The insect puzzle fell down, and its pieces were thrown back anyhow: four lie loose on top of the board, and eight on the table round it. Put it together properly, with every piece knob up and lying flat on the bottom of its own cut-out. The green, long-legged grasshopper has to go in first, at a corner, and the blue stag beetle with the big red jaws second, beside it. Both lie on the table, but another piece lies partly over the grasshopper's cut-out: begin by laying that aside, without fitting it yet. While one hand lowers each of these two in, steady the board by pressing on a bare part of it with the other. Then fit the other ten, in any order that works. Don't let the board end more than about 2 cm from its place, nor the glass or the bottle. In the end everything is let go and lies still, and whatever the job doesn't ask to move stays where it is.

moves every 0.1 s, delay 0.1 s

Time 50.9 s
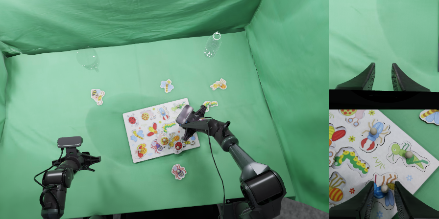C579 R523753283458587527553499585027 L425730246497597524600501509028

R481470485504474500500
R472478475502461498500
R468487468500451497500
R468494464499448496500
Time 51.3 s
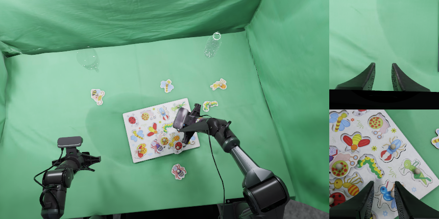C579 R516744278451586514521496598027 L425730246497597524600501509028

R470500464498447497500
R471501464498448498500
R477502469498455499500
R481503474498462500500
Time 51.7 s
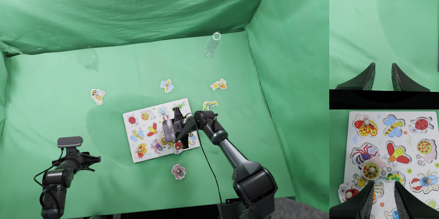C579 R505744267453587485465497594027 L425730246497597524600501509028

R488508481497476500500
R492513486497486500500
R495513490498494500500
R495510493499497500500
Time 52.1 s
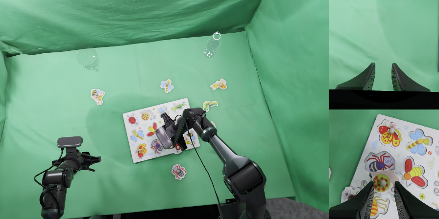C579 R502747262457586474448499585027 L425730246497597524600501509028

R497505496
R498503497
R499502498
R499501498
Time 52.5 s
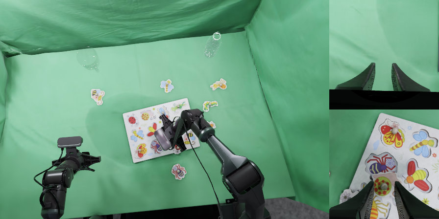C579 R501749261457587474446499584027 L425730246497597524600501509028

R499501498
R499501498
R499501498
R499501498
R499501498
R499500498
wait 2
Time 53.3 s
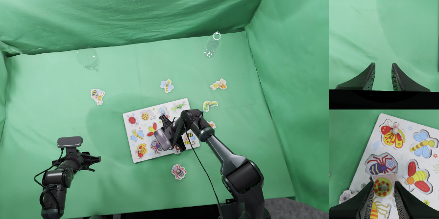C579 R501749261457586473446499584027 L425730246497597524600501509028

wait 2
R500505498
R500509497
R500513497
R499514499
R499512501
R499510502
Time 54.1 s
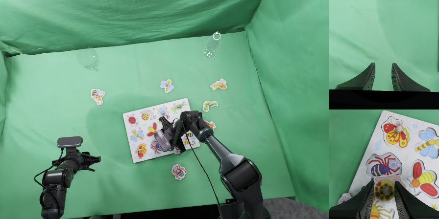C579 R501753260457586472446500584027 L425730246497597524600501509028

R500508502
R501508501
R501507501501500500472
R501506501501500499472
